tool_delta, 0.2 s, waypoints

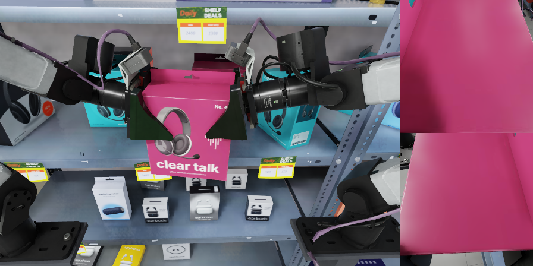R 33 248 421, -94 29 16, 17 3 98, 76. L -57 257 435, 98 17 -11, -11 3 -99, 86. Camera 424, 1 55 84, 100 -1 0

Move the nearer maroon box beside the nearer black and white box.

R500500500499500500460 L500500500499500500501
